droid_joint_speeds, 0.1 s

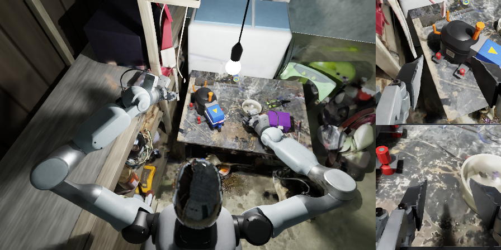R joints -128 -22 82 99 92 -9 8, 665 -296 97, 83 27 -49, 36 -93 10, 45. L joints 84 45 -79 -101 -143 41 -18, 583 121 385, 68 -35 -64, -46 -89 0, 50. Camera -97 19 1188, 52 2 -85, 3 -100 -1

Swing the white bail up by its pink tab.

[-0.11, 0.59, -0.11, 0.75, -0.51, 0.67, 0.10, 0.51, 0.00, 0.00, 0.00, 0.00, 0.00, 0.00, 0.00, 0.46]
